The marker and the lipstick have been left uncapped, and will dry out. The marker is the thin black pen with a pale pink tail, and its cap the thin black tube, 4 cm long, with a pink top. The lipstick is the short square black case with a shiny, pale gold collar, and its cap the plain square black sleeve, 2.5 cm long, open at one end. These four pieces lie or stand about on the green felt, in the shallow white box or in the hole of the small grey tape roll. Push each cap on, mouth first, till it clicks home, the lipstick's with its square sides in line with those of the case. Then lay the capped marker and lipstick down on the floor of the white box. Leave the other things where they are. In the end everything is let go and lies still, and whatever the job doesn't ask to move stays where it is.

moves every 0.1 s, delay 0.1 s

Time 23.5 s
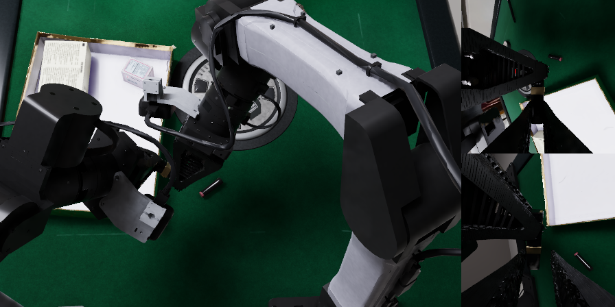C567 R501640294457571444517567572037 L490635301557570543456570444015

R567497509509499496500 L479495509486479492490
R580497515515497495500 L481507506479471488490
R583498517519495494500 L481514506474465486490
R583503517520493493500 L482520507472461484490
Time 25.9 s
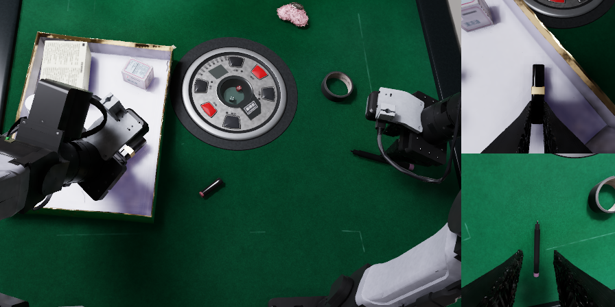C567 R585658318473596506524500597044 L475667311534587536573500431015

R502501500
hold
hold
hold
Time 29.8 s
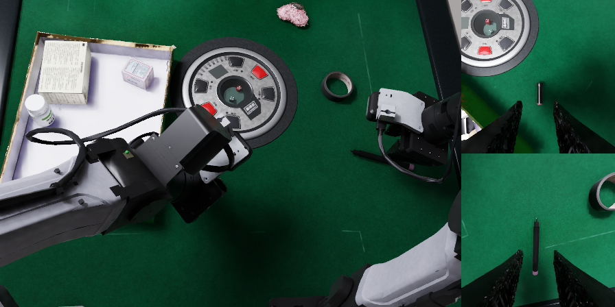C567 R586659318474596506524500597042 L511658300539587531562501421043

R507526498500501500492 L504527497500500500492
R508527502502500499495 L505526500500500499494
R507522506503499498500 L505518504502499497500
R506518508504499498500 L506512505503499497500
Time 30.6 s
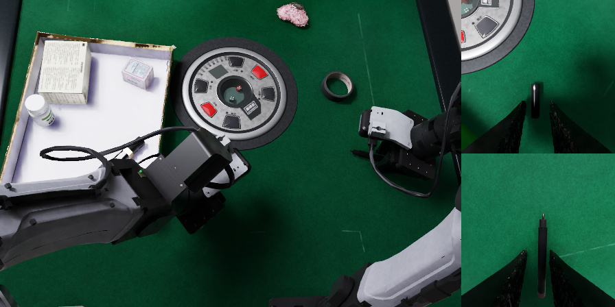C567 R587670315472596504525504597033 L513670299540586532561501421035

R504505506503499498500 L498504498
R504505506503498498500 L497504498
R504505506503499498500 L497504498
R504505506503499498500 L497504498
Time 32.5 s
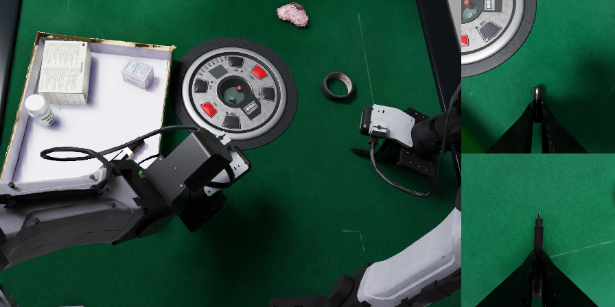C567 R587670317473596507525500597010 L513670300540586533562502421011

R502505499500499499490 L497503496498500501490
R502505499500499499490 L498503496498501501490
R500495499 L497495496
R498485499 L497486496
R481467499503497499490 L491466498494502499490
R464449498507494499490 L486445500491504497490
R443439496517488500490 L483434506484509489490
R429440494525483503490 L487430509478514481490
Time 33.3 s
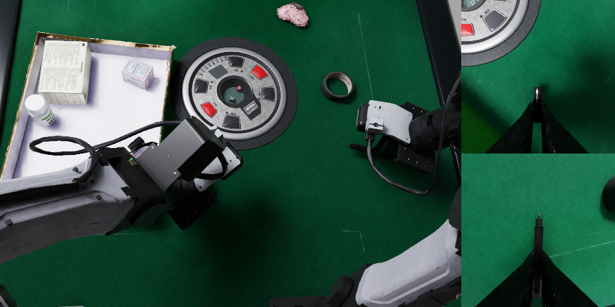C567 R581661318476596513518491598010 L507662301539589524562494422011

R421451492531479507490 L489442504472519477490
R419458497536477508490 L493451494468523475490
R420462504540476508490 L501461487466526475490
R420462509543475508490 L504462485466525473490
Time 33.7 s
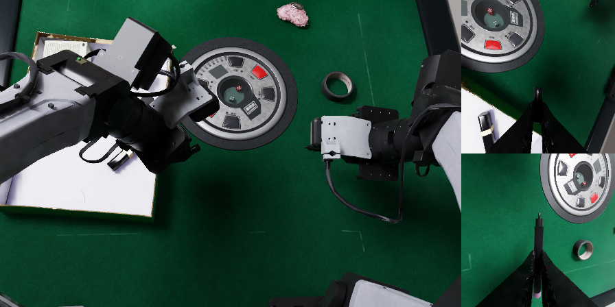C567 R555651312468589532493464593010 L501651309554584493550461423011

R430465512540480509490 L511462487472521475490
R440467513535484509490 L513462488477516477490
R459469515525492508490 L516464488485511482490
R473471515518497507490 L516467492491507486490
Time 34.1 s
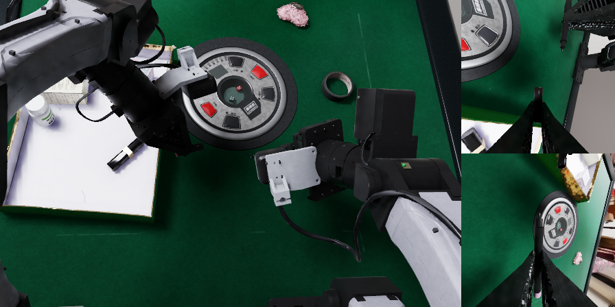C567 R536649311455576547475439575010 L504648308562569462530435430011

R486473516513501505490 L511471494495503489490
R493477513511502504490 L509475497498502491490
R496479512509502503490 L507478498498501493490
R497480511509502502490 L507479499499501494490
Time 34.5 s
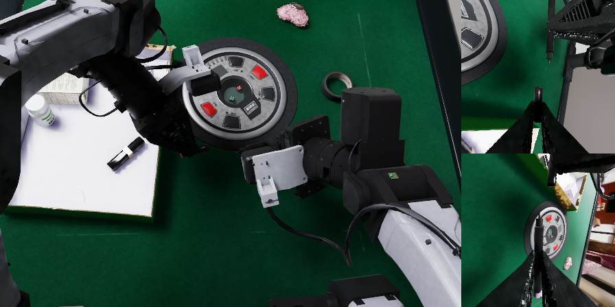C567 R533647313453573550476435572010 L505646307564565458526431432011

R497481510509502502490 L506479500499500494490
R497481510509502502490 L506479500500500494490
R497483508507501502490 L505482499500500495490
R498489506505501502490 L503487499500500496490
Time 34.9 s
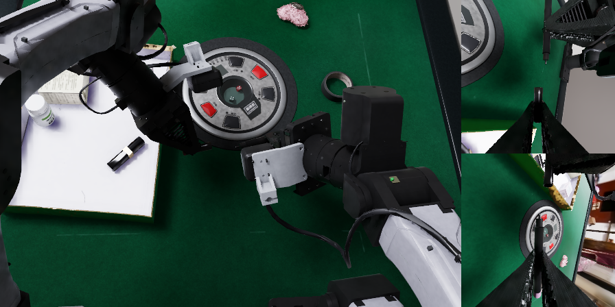C567 R533644314453570554478431569010 L506643307566562458523430433011

R499493504 L502491499
R499495503 L501494500
R499497502 L500496500
R499498501 L500496501
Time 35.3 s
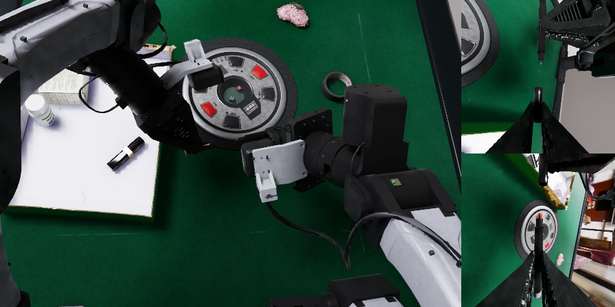C567 R533642315453568556479430568010 L506642307567560457522428434011

L499497501
L500497501
L500497501
L500499500
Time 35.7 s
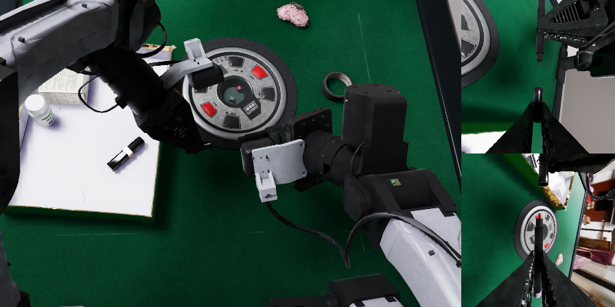C567 R532642315453568556479429568010 L506641307567561457522429433011

hold
hold
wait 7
R497499501
R494498502501500501490
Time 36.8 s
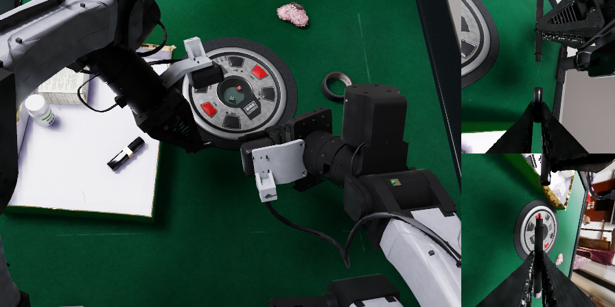C567 R532642315453568556479430568010 L506641307567561458522429433011

R493497502
R495496504
R496497503
R497498503
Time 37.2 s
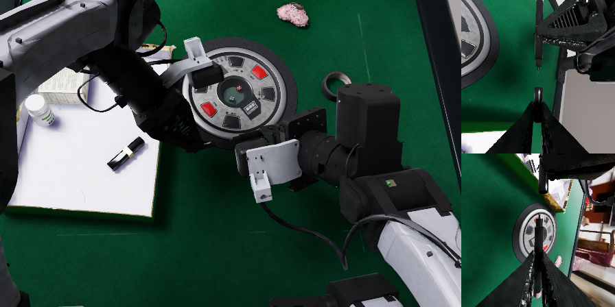C567 R530642315452567556478429567010 L506641307567561458522429433011

R496499501
R497500501
R496500501
R497500500
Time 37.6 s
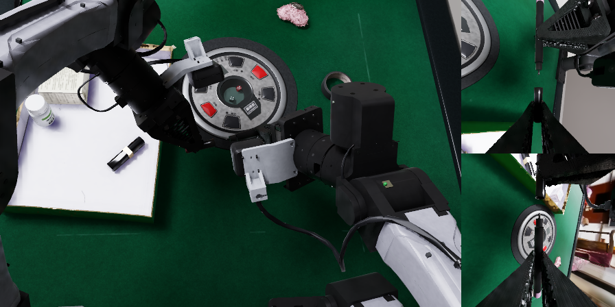C567 R528641315452567556479429567010 L506641307567561458521429432011

R497500500
R497500500
R497500500
R497500500
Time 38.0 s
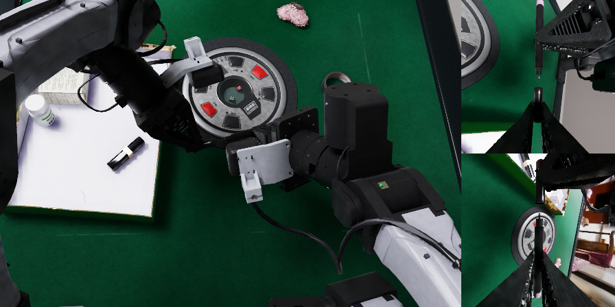C567 R527641314452568556478429567010 L506641307567561458522429433011

hold
hold
R501500502
R501500502
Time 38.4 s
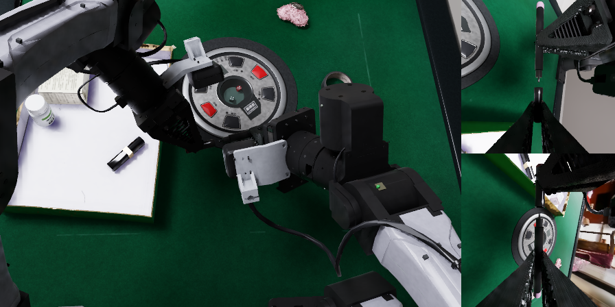C567 R526641314452568556478429567010 L506641307567561458522429433011

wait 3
R496500500501500501508 L499500499500500501508
R492500499
R490500499
R491501499
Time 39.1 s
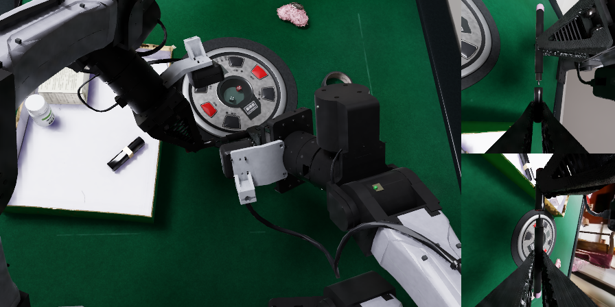C567 R524641314452567556478429567011 L506641307567561458522430432012

R492501499
R492501499
R492501499
R492501499
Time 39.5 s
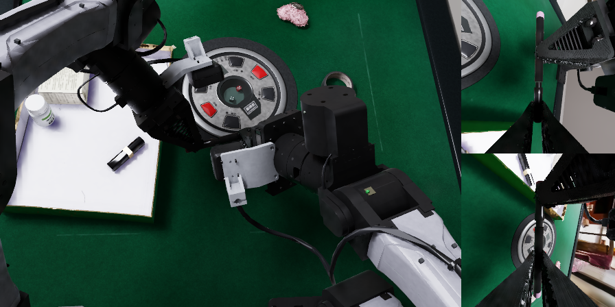C567 R522641313452568556478429567011 L506641307567561458522430432012

R492501498500500501500 L502500500500501500500
R491500498500499502500 L504499500500501499500
R490499497500497503500 L507497500500501498500
R488499496500496504500 L509496500
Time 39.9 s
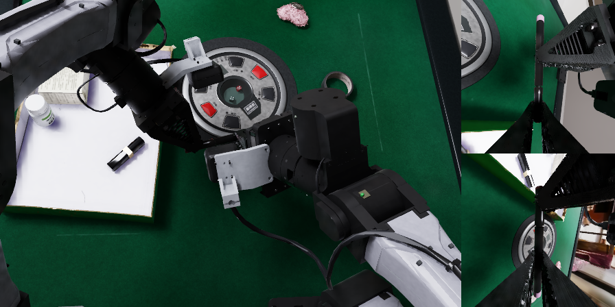C567 R521641313454568556478429568011 L506641307567562458522430432012

R488498496500495504500 L509496500500501497500
R489498496500495504500 L509496500500501497500
R489498496500495504500 L509496500500501497500
R489498496500495504500 L509496500500501497500
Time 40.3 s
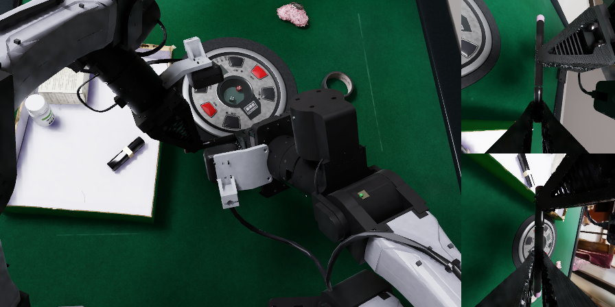C567 R521641312454568556479430568011 L506641307566562458522430432012

R489498496500495504500 L509496500500501497500
R489498496500495504500 L509496500500501497500
R489498496500495504500 L509496501500501497500
R489497497501495503500 L508495501500500496500
R490497497501495503500 L508495501500500496500
R490496498501495503500 L508495501500500496500
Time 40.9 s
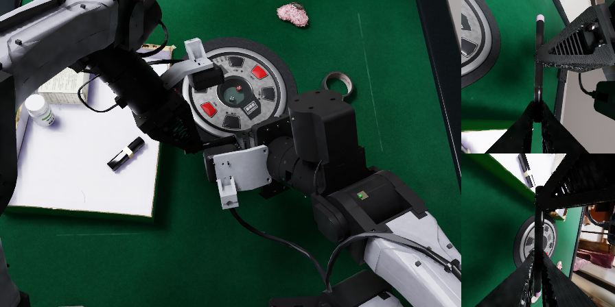C567 R521642312454569556479430568011 L506641307566563458523431432012

R490496497501495503500 L508495501500500496500
R490496497501495503500 L508495501500500496500
R490496497501495503500 L508495502500500496500
R488497496500495503490 L509495501501501497490
R487498494500496504490 L509495500501501497490
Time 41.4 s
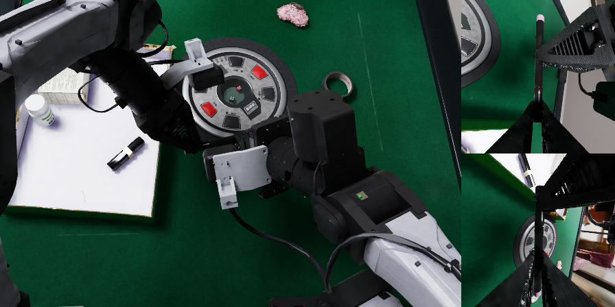C567 R521642312454569556479430568011 L506641306566563458523430432011

R483496491500494505490 L512493500502502496490
R480494490500492505490 L515490501502501494490
R478492489501490506490 L517487502502501493490
R477490489501489506490 L519486503502501491490
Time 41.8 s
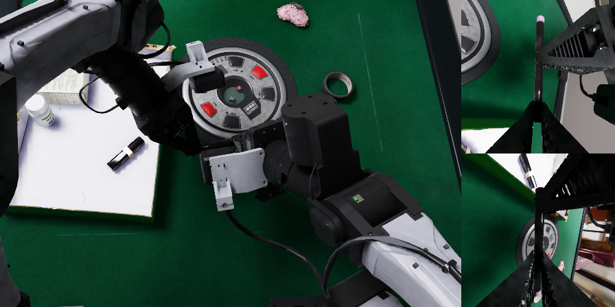C567 R520643311455569556481431570010 L506642306564564457524431432011

R475489487501487507490 L521484504503501490490
R474489486501486507490 L523483505503501489490
R472488485501485508490 L525482505503501488490
R471487484501484508490 L526481505503501488490
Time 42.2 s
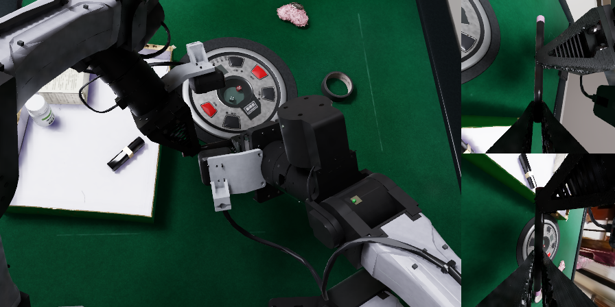C567 R520643311456570556482431570011 L505642306562565457525431431011

R471487484501484508490 L526481506503501487490
R472487484501484508490 L527481506503500487490
R472488485501483508490 L527482506503500486490
R472488485501483508490 L527482505503500486490
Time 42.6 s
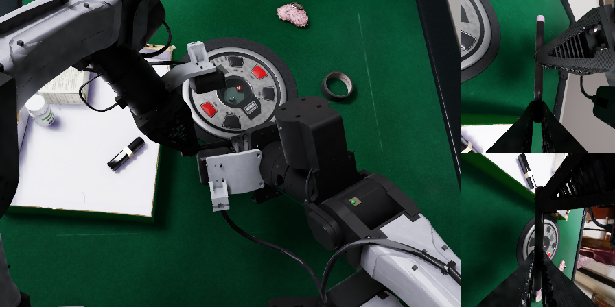C567 R520643311456570557482431570011 L505642306561566457525432431011

R472488485501483508490 L527482505502500486490
R472488485501483508490 L527482505502500486490
R472488485501483508490 L527482505503500486490
R472488485501483508490 L527482505503500486490
R472487485501483508490 L527482505503500486490
R472488485501483508490 L526482505503500486490
R472487485501483508490 L526482505503500486490
R472487485501483508490 L526482506503500485490
R472487485501483508490 L526482506503500485490
R500500500500500500490 L500500500500500500490
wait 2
R498499499 L502500501
R501500501500500500490 L500501501
R503500502501501499490 L498502500500500501490
R504501502 L498502500
R503500502 L498502500
R503500502 L498502500
R503500502 L498502500
R503500502 L498502500
R503500502 L498502500
R503500502 L498502500
R503500502 L498502500
R503500502 L498502500
R503500502 L498502500
R502500501 L498501500
R502500501 L498502500
L498501500
L498501500
R501500501500500499524 L498501500
R501500500500500499524 L498501500
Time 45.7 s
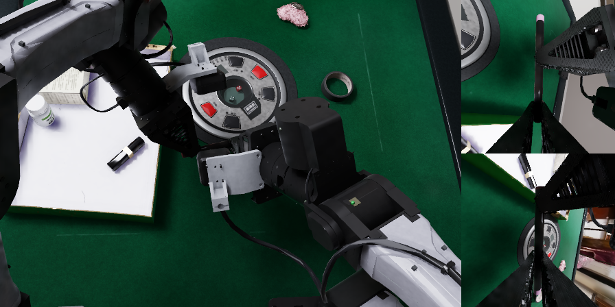C567 R520643311456569557482431570015 L505642305561567456526432432011

R502501500500500499517 L499501500
R503505497497501499500
R504507496496501498500
R504507496496501498500
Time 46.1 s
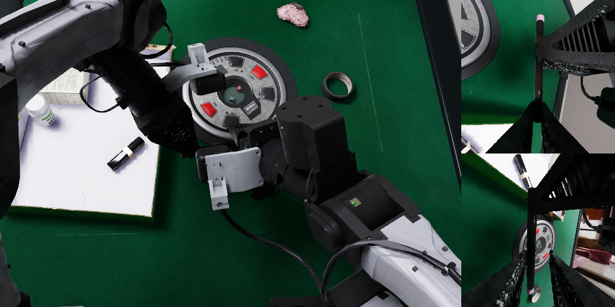C567 R519642312455567559482429568033 L505642305560567456526432432011

R505505495496501498500 L492495499
R506503493496501498500 L484489498
R509497489497501499500 L462489501509493504490
R511490486 L440488505517486509490
R513486484497500499504 L425495512528480513490
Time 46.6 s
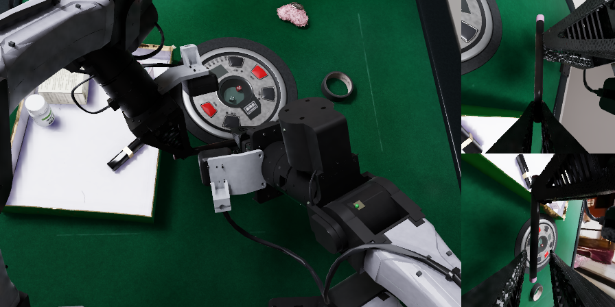C567 R521640310455567559483429568033 L496642304560570461532435431011

R514485483496500498500 L424503523536477516490
R512484482496499498508 L427522528537476518490
R512484481496499498506 L430533533538475520490
R510487482495499498506 L440542537536476519490
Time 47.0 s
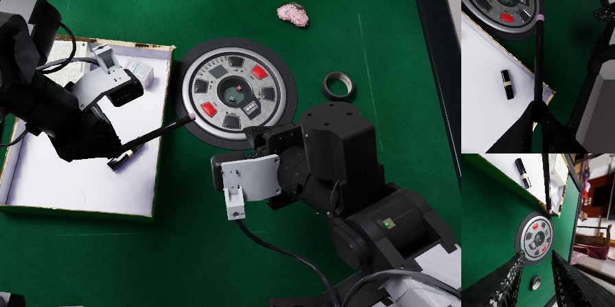C567 R524634306456566560484428567042 L473646305553585500556465425011

R509490485495499498500 L448544540536478518490
R506494488495499498500 L464540540530484513490
R504497490496499498500 L473534540525488509490
R502498492497498499500 L483519540521492506490
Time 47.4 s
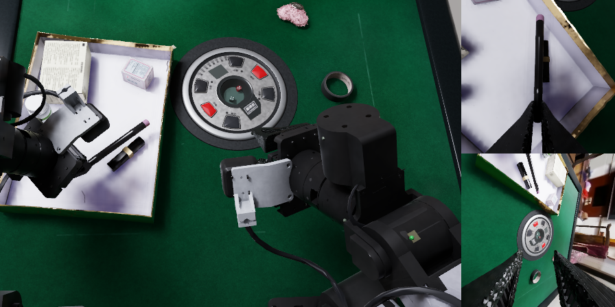C567 R526631304457568559483429569045 L463664307540588525570489429011

R501498494497498499500 L488512535516494503490
R500497495 L491503529512495502490
R500497496 L492498524509495501490
R500497496 L492496519507495501490
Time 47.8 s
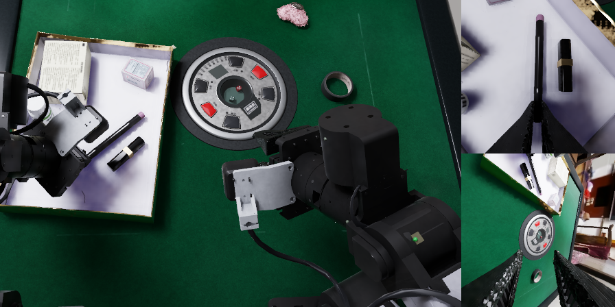C567 R526631303456569558482430569045 L462668312538586533571496430011

R500498497 L493497515506496501490
R500500498 L493497513505496501490
L493498512504496501490
L494498510503497500490
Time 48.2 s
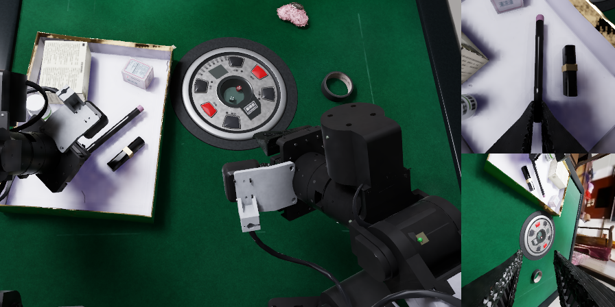C567 R526630302456569557482431570045 L461667314537586537573498431011

L496499507502498500490
L498498505
L500498503
L500498502
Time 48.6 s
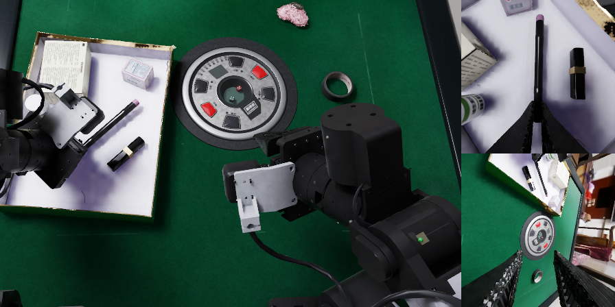C567 R526630302456569557482431570045 L460667315536585539574499433011

hold
hold
L500499501500500500522
L500499501500500500522
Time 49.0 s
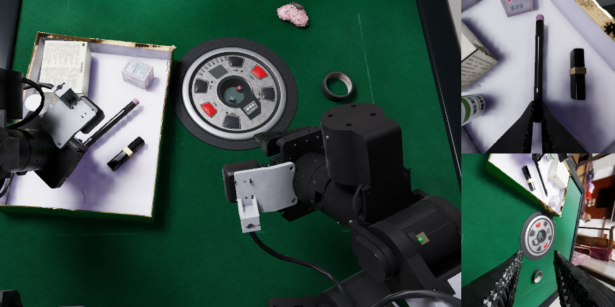C567 R526630302456569557482431570045 L460667315536585539574499433015

L500499501500500500517
hold
hold
hold
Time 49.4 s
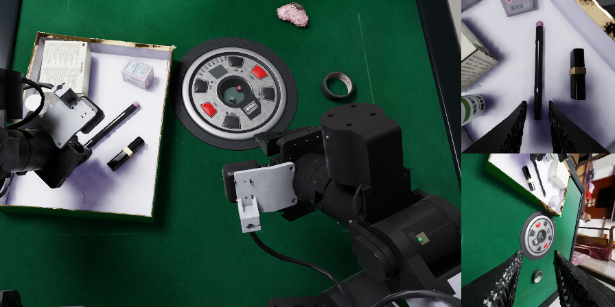C567 R526630302456569557482431570045 L460667315536585539574499433032

L500490501
L500482500
L499462497500500500506
L498446493500500500506
L497442490499500500511
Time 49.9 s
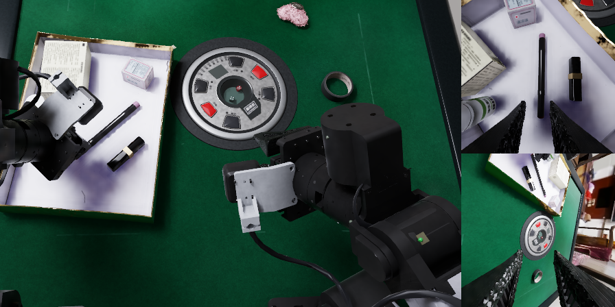C567 R526630302456569557482431570045 L460657318536584542574502433038

L497451484496500500508
L499472478492501499506
L501486477491501499500
L502494480493502499500
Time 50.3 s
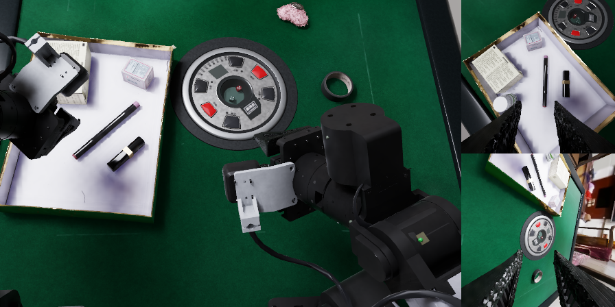C567 R526630302456569557482431570045 L458644318534584543575502434047

L503496485496502499500
L502496489
L502495492
L502495494
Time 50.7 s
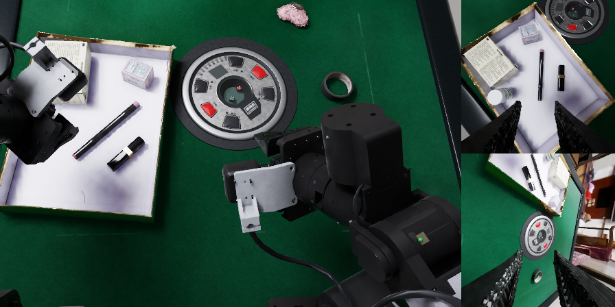C567 R526630302456569557482431570045 L458644316534585539575500434047

L503494494
L503495496
L502497497
L502499499
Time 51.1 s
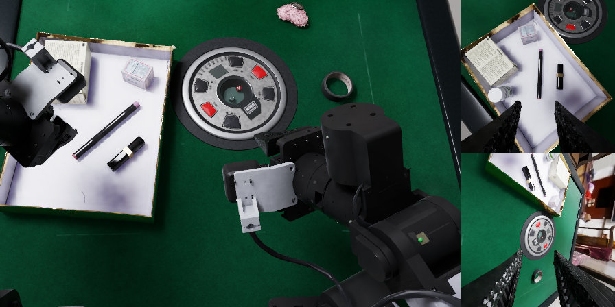C567 R526630302456569557482431570045 L458643314534585539575500434047

L502499500
L502499500
hold
hold
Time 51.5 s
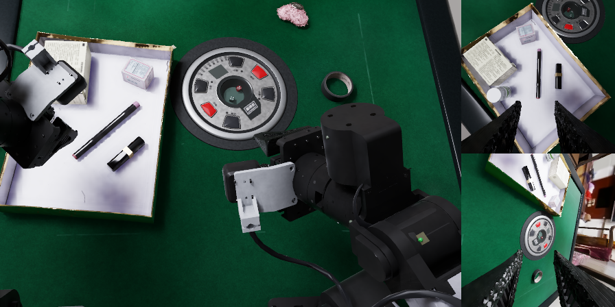C567 R526630302456569557482431570045 L458643314536585539574500433047

hold
hold
hold
hold
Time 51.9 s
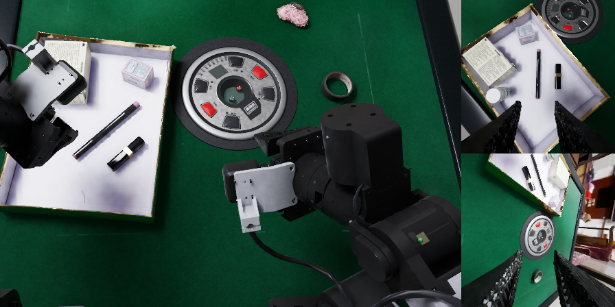C567 R526630302456569557482431570045 L458643314536585539574499433047

hold
hold
hold
hold
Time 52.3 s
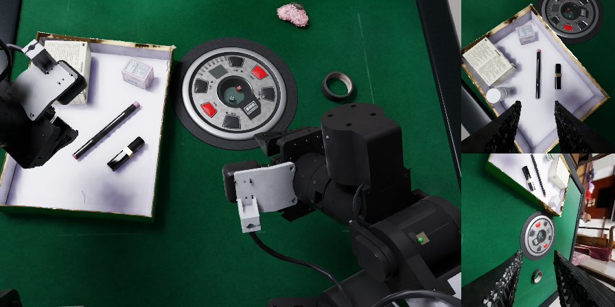C567 R526630302456569557482431570045 L458643314536585539574499433047

hold
hold
hold
hold
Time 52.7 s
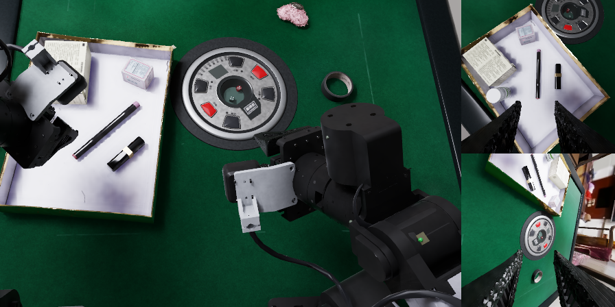C567 R526630302456569557482431570045 L458643314536585539574499433047

done
